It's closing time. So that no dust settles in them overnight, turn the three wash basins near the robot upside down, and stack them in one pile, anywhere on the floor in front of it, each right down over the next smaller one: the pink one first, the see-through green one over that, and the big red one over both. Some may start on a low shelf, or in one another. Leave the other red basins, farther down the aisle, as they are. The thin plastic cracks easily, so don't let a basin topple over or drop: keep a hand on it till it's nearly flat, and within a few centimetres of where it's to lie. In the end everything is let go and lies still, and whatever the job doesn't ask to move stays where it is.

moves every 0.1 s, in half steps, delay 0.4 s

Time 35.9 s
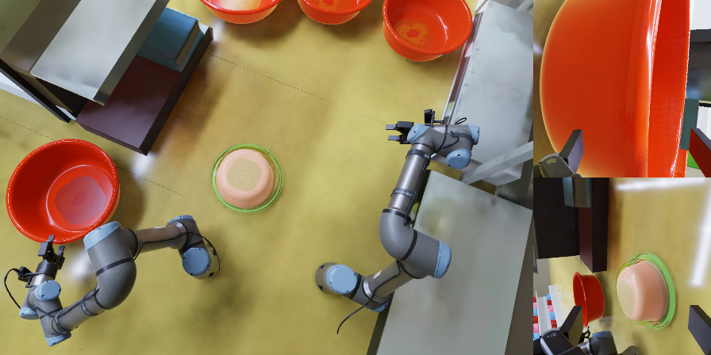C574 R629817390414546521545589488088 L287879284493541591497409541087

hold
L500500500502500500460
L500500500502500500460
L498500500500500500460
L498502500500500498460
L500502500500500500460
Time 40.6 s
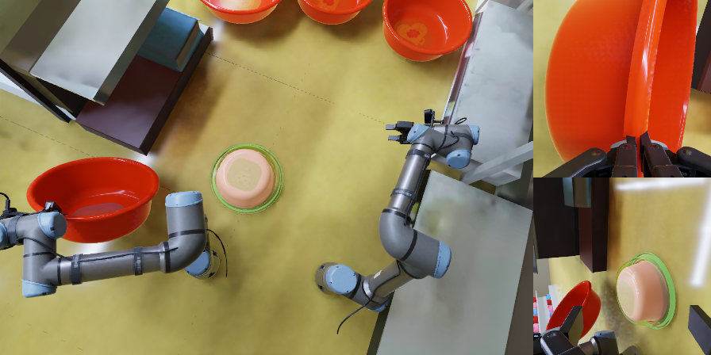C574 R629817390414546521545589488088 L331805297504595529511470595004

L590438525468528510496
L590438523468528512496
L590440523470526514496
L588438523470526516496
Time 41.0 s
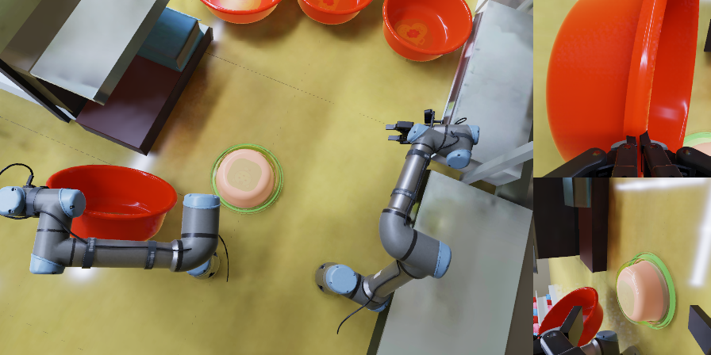C574 R629817390414546521545589488088 L348793302503600509529491595004

L588440525470526516496
L586438523472528517496
L588440525471528519496
L586440525473528521496
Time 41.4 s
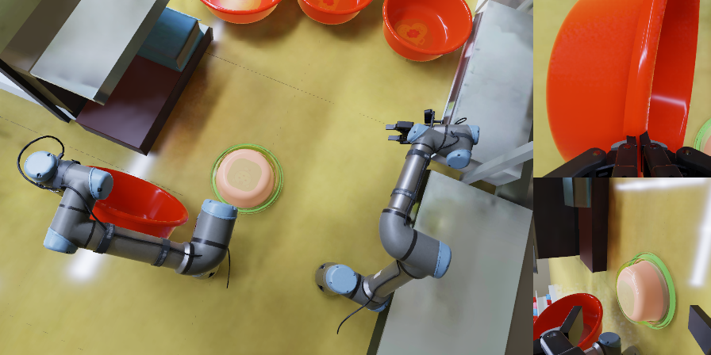C574 R629817390414546521545589488088 L365782306495599490545512589004

L585440527473526523496
L583440527475526521496
L583440527475526523496
L581442526477526523496
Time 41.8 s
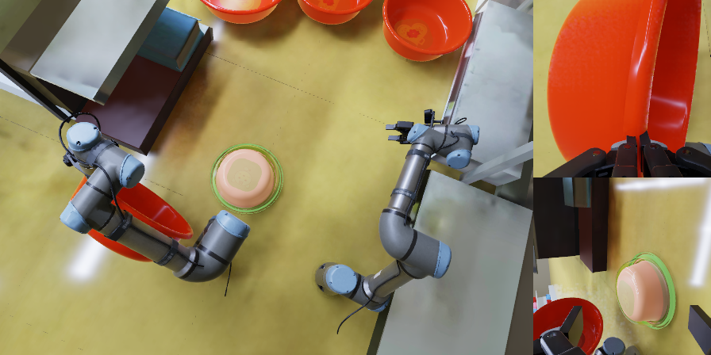C574 R629817390414546521545589488088 L382771311481595474557532576004

L566452522481522522496
L552462519486518516496
L525482511491508509496
L509492507496504503496
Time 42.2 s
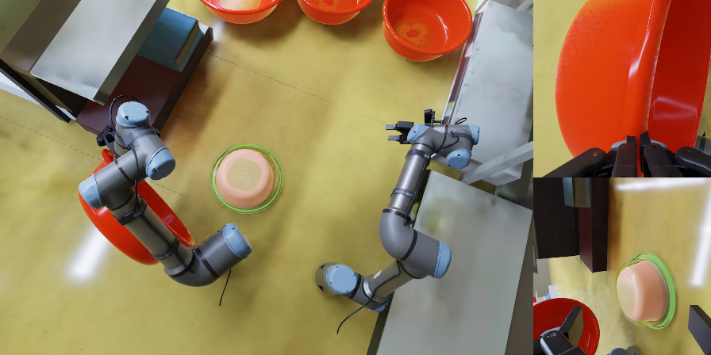C574 R629817390414546521545589488088 L398760315463586464562551559004

L496500503
L496500503
L496500501
hold
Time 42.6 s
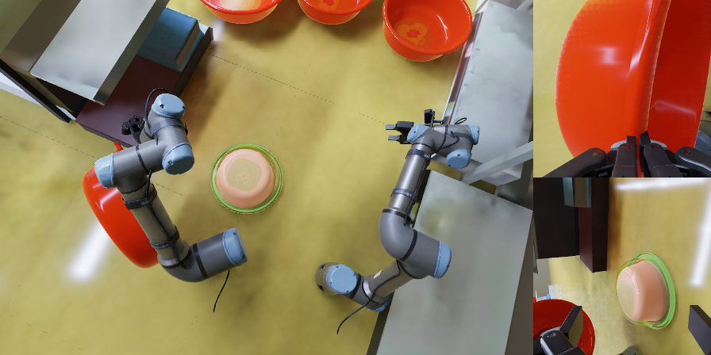C574 R629817390414546521545589488088 L407754318452579462562561549004

hold
hold
hold
hold
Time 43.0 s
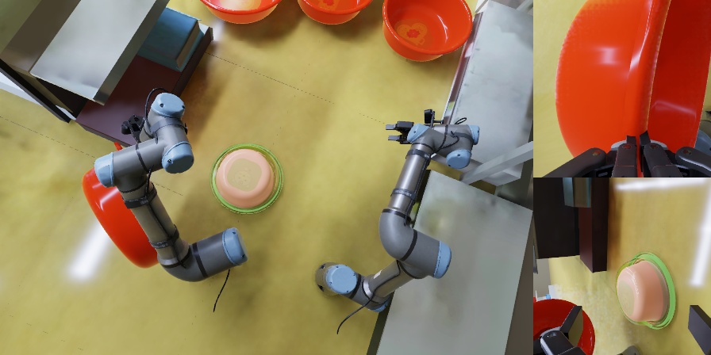C574 R629817390414546521545589488088 L406754318452579461562561548004

L503504510500502502496
L509518539498510504496
L524540582495520505496
L545564621493532509496
L576586647493540511496
L610604655492546515496
L642618651492548515496
L667626632494550517496
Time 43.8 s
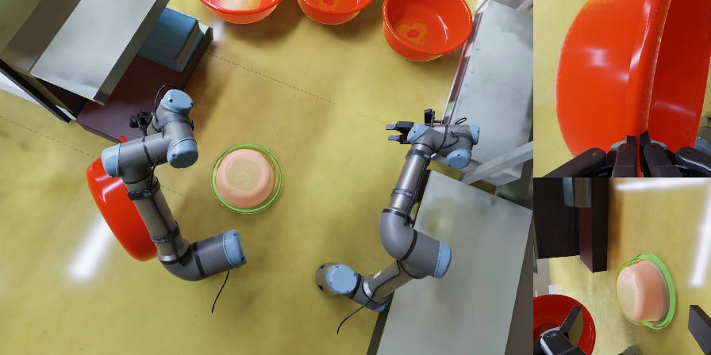C574 R629817390414546521545589488088 L409758327447577464564564542004

L682628605496550518496
L680622575498548516496
L663608547500542514496
L630586524501532510496
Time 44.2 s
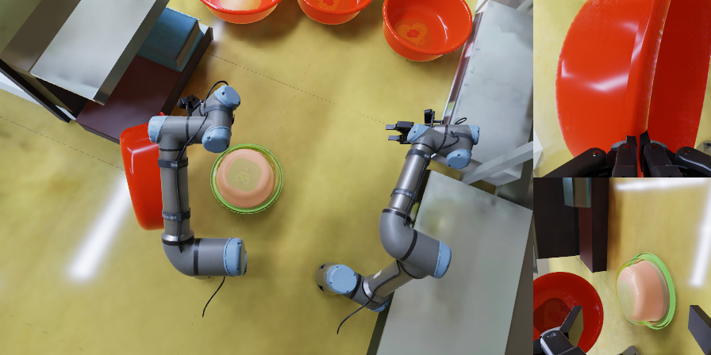C574 R629817390414546521545589488088 L429777354432570478567572520004

L586556509501520508496
L538526503500508504496
L510508501
hold
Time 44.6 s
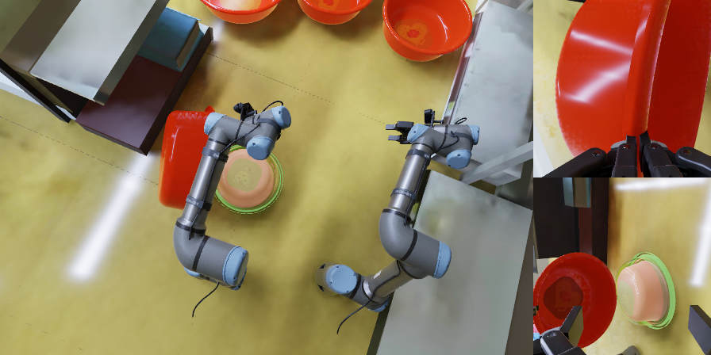C574 R629817390414546521545589488088 L460798367422563499563578500004

hold
hold
L508506501
L530520504499498506496
